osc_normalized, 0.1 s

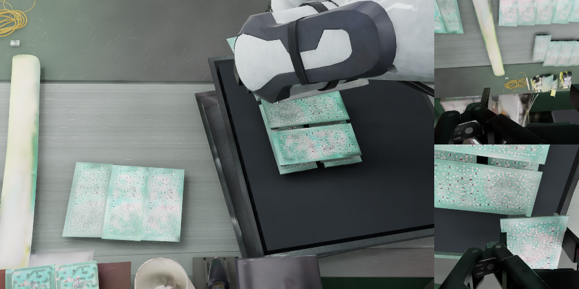R 595 -134 161, 23 7 -97, -28 96 0, 63. L 350 360 411, 50 0 -87, 1 100 1, 88. Camera -4 18 852, 56 -7 -82, -4 -100 6

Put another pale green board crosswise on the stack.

[-0.101, -0.141, 0.038, -0.001, 0.000, -0.042, 0.49, 0.000, 0.000, 0.000, 0.000, 0.000, 0.000, -1.00]
